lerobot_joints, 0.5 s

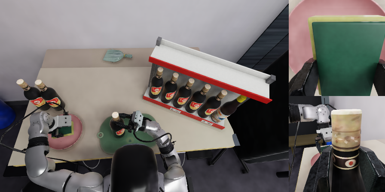R joints -36 -15 15 -23 36 34 36, 263 74 211, 21 96 17, 98 -21 -1, 29. L joints -51 81 -38 33 -4 -6 -87, 264 341 74, 5 -15 -99, -98 -18 -2, 57. Camera 12 15 855, 49 -10 -87, -5 -100 8
{"right_j1.pos": -36.4, "right_j2.pos": -14.9, "right_j3.pos": 15.2, "right_j4.pos": -23.0, "right_j5.pos": 35.6, "right_j6.pos": 33.8, "right_j7.pos": 36.0, "right_grip.pos": 35, "left_j1.pos": -50.8, "left_j2.pos": 81.4, "left_j3.pos": -37.5, "left_j4.pos": 33.3, "left_j5.pos": -3.8, "left_j6.pos": -5.9, "left_j7.pos": -86.8, "left_grip.pos": 69}

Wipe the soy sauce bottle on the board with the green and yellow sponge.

{"right_j1.pos": -36.4, "right_j2.pos": -14.9, "right_j3.pos": 15.2, "right_j4.pos": -23.0, "right_j5.pos": 35.6, "right_j6.pos": 33.8, "right_j7.pos": 36.0, "right_grip.pos": 0, "left_j1.pos": -63.9, "left_j2.pos": 64.1, "left_j3.pos": -52.4, "left_j4.pos": 72.7, "left_j5.pos": 7.7, "left_j6.pos": -35.9, "left_j7.pos": -77.8, "left_grip.pos": 19}
